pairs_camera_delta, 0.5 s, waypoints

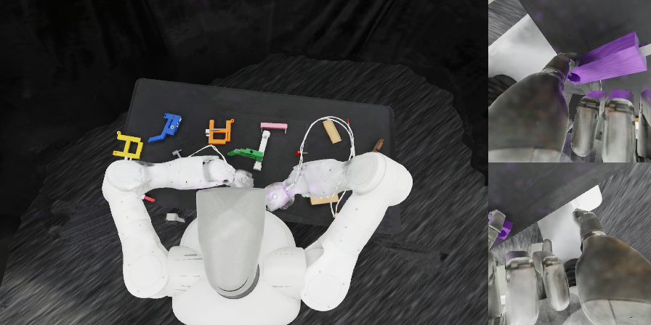R 116 173 1183, -1 30 95, 99 -15 6, 52, tips -51 -66 201, -49 -128 202, -24 -78 98, -3 -82 92, 18 -87 80. L 1 141 1253, 4 45 89, 98 -18 4, 30, tips -45 74 197, -45 114 198, -25 75 101, -5 78 96, 15 80 86. Camera 1288, -1 -30 -96

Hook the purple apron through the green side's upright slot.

R: position x=-12 y=-69 z=-23 rotation rx=-12.9 ry=-5.1 rz=+31.0 grip=+3 thumb thumb_x=+0 thumb_y=+0 thumb_z=+0 | L: position x=+2 y=-97 z=-125 rotation rx=-23.4 ry=-7.7 rz=-21.5 grip=-30 little little_x=+0 little_y=+0 little_z=+0
